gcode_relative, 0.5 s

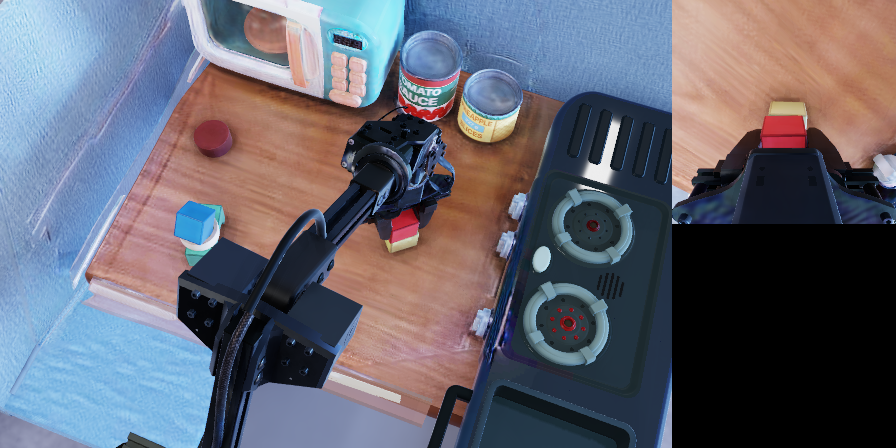R 374 -34 52, -1 0 -100, 67 -74 -1, 31. Camera -12 -122 846, 40 17 -90, 38 -92 0

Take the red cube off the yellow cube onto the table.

G91 G1 X-50.7 Y10.9 Z20.2 A0.0 B0.4 C0.1 S15.5
